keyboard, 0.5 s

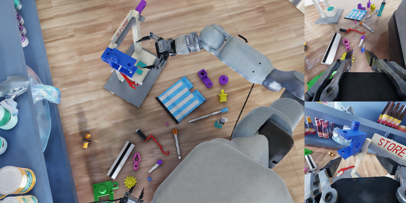R -56 1077 498, -94 32 -9, -19 -30 93, 101. L -58 1335 -8, 33 60 73, 90 3 -44, 36. Camera 1433, 0 96 27, 100 0 0

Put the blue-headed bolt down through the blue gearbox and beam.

L> d14 f6 s4 k6 e2 j2
